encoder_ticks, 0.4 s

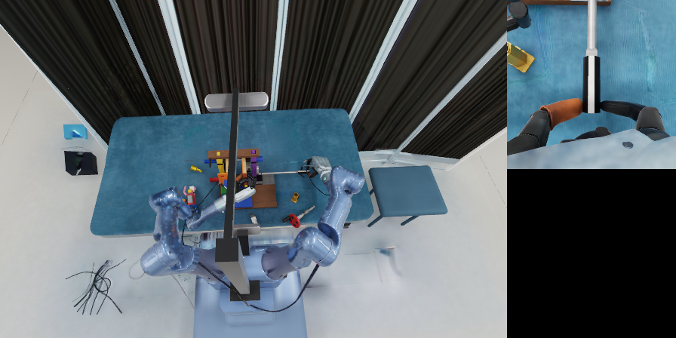R joints 60 -75 -31 -81 -42 62 27, 456 -323 74, 3 49 -87, 100 -1 3, 18, tips 4 103 107, -8 120 133, -13 79 74, -29 85 66, -47 88 59. L joints -67 -108 20 -71 80 89 115, 399 -7 187, 100 1 -9, 1 -100 1, 16, tips -3 104 108, 14 122 132, 23 76 91, 36 82 75, 55 87 71. Camera -157 -29 1265, 47 -2 -88, -5 -100 -1
2728,1197,1698,1126,1568,2752,2353,18,4,103,107,-8,120,133,-13,79,74,-29,85,66,-47,88,59,1283,816,2274,1239,2956,3058,3351,16,-3,104,108,14,122,132,23,76,91,36,82,75,55,87,71

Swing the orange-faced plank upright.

2728,1197,1698,1126,1568,2752,2353,0,3,103,107,-8,119,133,-13,79,74,-29,85,66,-47,88,59,1248,891,2263,1101,2931,3033,3334,0,-3,104,108,14,122,132,23,76,91,36,82,76,55,87,71
